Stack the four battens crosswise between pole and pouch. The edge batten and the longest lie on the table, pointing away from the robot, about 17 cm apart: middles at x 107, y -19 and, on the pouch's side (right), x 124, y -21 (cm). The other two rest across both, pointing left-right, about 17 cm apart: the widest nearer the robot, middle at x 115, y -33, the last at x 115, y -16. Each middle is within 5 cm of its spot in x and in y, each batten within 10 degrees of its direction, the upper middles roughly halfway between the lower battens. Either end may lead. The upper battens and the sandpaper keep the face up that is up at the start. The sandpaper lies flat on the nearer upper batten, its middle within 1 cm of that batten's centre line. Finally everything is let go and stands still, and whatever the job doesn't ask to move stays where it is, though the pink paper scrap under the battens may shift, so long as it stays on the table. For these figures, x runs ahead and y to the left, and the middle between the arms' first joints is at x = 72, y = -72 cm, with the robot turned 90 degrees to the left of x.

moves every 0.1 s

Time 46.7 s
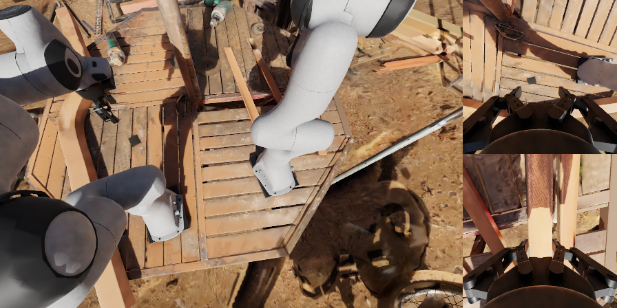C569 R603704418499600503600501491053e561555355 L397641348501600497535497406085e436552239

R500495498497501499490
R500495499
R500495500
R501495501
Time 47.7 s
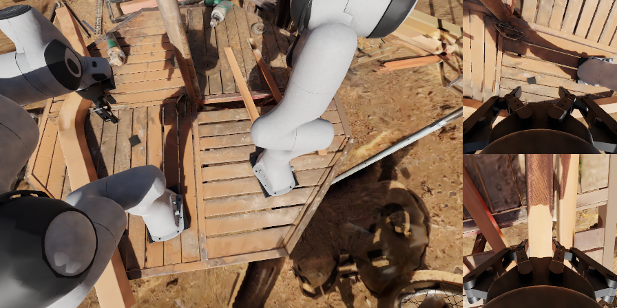C569 R603703417500600501599500489053e560554353 L397641348501600497535497406085e436552239

R474489505500515500490
R450482508500526500490
R454483505500522500490
R442481504501527501490
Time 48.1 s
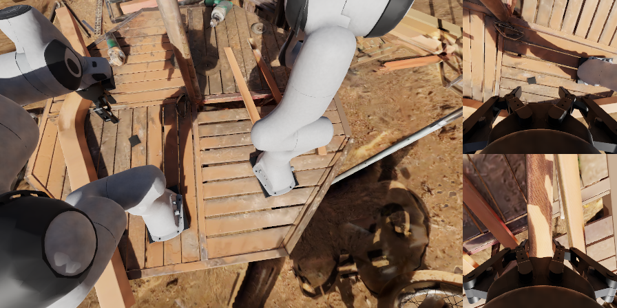C569 R592699421501600499595499468053e557553351 L397641348501600497535497406085e436552239

R458486498501520501490
R449489499501528501490
R462493497501522501490
R448495500501529501490
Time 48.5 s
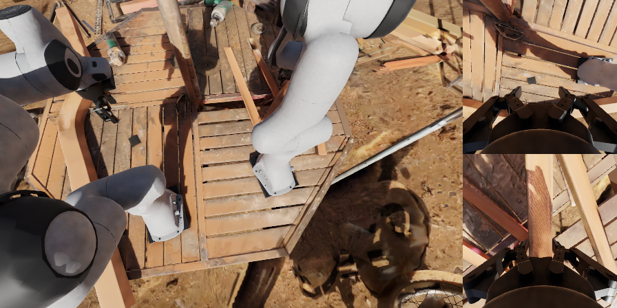C569 R578696422501600500584499445053e554551346 L397641348501600497535497406085e436552239

R460497499501522501490
R444499502501530501490
R431500504501537501490
R428506505501540501490
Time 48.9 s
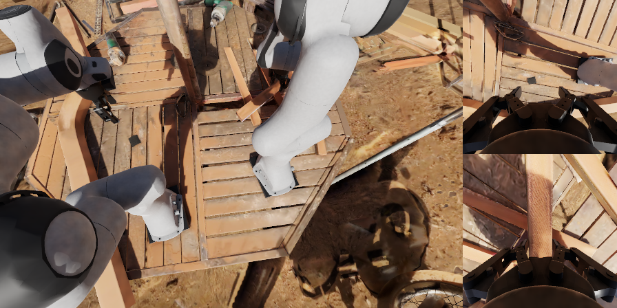C569 R562696424500600500562499422053e551550345 L397641348501600497535497406085e436552239

R430511505500539501490
R451521504500527501490
R472530503500516501490
R490532505501508501490
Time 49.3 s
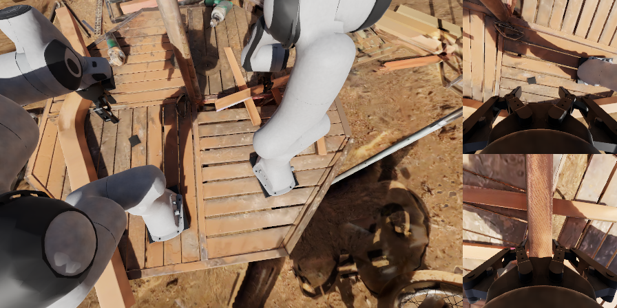C569 R545699424499600499540499408053e546551347 L397641348501600497535497406085e436552239

R500531507501505501490
R502527508501503500490
R502524508
R501518507
